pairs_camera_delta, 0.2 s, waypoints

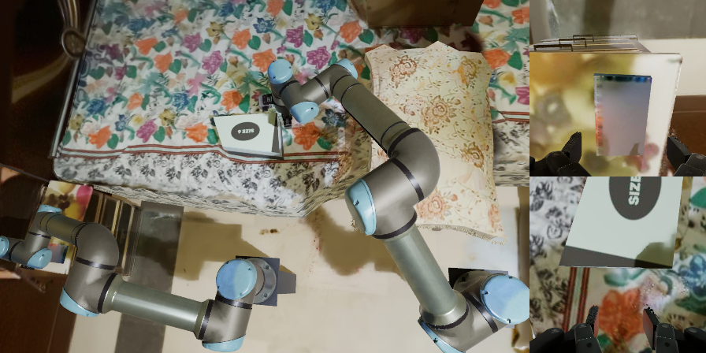R 87 -212 1340, 13 31 94, -7 -95 32, 49. L -951 322 1526, -9 26 96, -13 95 -27, 88. Camera 1372, -25 -29 -92

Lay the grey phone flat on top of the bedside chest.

R: position x=+0 y=+0 z=+0 rotation rx=+0.1 ry=+0.1 rz=+0.1 grip=-1 | L: position x=+1 y=-6 z=-19 rotation rx=+0.0 ry=-0.2 rz=+0.1
